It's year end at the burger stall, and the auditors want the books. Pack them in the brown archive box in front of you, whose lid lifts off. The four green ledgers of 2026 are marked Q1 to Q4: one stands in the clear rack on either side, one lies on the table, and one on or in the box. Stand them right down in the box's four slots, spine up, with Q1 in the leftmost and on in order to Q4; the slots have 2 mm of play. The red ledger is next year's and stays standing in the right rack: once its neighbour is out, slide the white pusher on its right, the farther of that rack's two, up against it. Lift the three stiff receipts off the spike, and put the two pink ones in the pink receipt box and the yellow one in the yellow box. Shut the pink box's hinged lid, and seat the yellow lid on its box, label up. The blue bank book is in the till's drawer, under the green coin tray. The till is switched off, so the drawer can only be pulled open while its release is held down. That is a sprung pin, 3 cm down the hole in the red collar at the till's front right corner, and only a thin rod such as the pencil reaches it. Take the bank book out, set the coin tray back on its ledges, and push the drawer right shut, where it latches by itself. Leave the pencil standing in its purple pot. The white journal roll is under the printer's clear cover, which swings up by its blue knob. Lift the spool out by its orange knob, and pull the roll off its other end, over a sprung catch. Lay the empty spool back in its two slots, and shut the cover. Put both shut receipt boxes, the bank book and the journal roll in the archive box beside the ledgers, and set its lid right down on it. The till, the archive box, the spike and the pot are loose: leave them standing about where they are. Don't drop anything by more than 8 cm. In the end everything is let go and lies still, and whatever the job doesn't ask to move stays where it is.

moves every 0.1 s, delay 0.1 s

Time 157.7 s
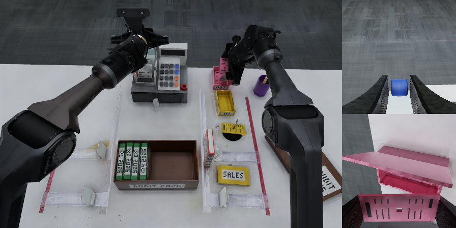C557 R550653398472588539493539408073 L481619404503545589600499497027

R498491505 L499498500
R498492504 L500496500
R498492504 L500495500
R499493503 L500496500
R500495502 L501496500
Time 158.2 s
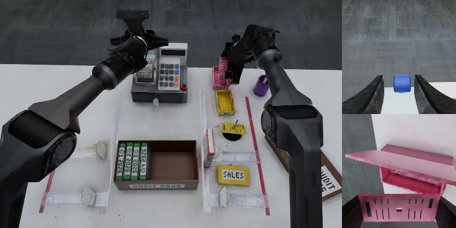C557 R549652399472587541493540409073 L481621404502546589600500498032

R500497501 L500491488
R500498500 L500486476
L500481468
L501478465
L499482469500506503500
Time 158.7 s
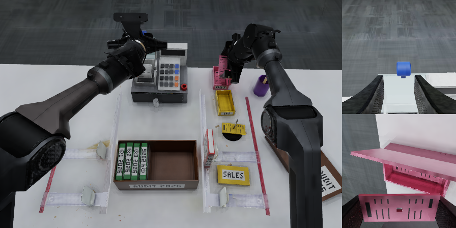C557 R549651399472587542492541409073 L480617396501546589600501498032

L497488473499510507500
L496496484498515512500
L494502493498517514500
L491506499497518515500
L489507501497518515500
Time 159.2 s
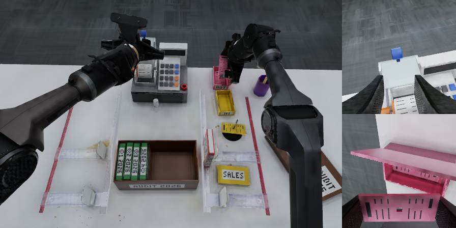C557 R549651399472587541492541409073 L479615388511549586597515479032

L491506501498518515500
L492505501498517514500
L493504501499517513500
L492504501499517513500
L492503502499518513500
